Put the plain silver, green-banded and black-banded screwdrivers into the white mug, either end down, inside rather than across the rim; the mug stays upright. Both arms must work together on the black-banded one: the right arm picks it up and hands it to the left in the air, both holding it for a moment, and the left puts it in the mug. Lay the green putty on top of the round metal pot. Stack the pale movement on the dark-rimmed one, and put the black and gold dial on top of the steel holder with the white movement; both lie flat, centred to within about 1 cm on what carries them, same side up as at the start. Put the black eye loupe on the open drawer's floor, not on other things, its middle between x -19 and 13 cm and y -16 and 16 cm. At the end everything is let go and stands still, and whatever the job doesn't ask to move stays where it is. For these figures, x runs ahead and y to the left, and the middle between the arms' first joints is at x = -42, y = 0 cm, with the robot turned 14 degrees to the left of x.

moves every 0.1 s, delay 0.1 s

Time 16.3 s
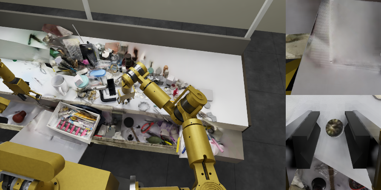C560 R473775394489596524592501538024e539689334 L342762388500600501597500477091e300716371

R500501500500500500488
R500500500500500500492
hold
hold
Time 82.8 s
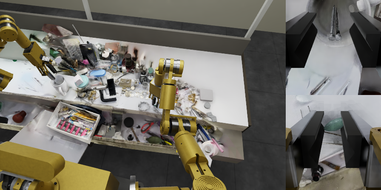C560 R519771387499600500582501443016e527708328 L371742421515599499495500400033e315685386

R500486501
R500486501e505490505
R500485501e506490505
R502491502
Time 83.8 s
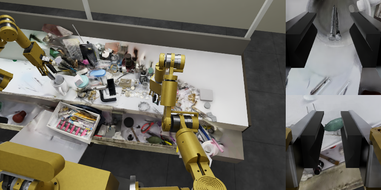C560 R520764388499600501583501445016e533704331 L371742421515599499495500400033e315685386

R551497508501483499490e547499507
R569495507501479499490e563498506
R574494502500479499490e565494502
R567493498499483499490e558492499
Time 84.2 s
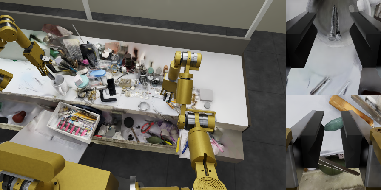C560 R542762390499600501597502474016e549703332 L371742421515599499495500400033e315685386

R545495497499490499490e538494498
R522498498500497499490e517498498
R506499499
hold
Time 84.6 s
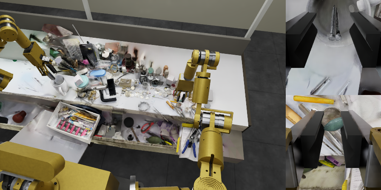C560 R554761389499600501599501483016e561701332 L371742421515599499495500400033e315685386

hold
hold
R500505499
R499510499
R499512498
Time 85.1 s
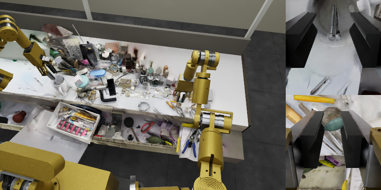C560 R554763389499600501599501483016e561703331 L371742421515599499495500400033e315685386

R499511498
R500512498
R500511499
R500507499
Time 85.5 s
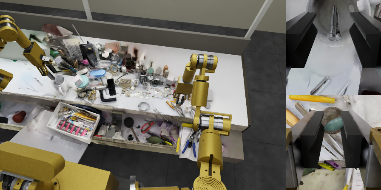C560 R554767388500600501599500484016e562706330 L371742421515599499495500400033e315685386

R500505499
R500504500
R500503500500500500514
R500501500500500500514
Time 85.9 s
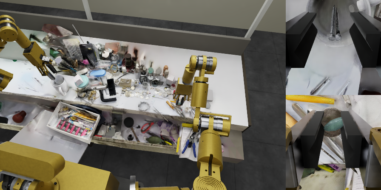C560 R554769388500600501599500484017e562707330 L371742421515599499495500400033e315685386

R500500500500500500512
hold
hold
hold
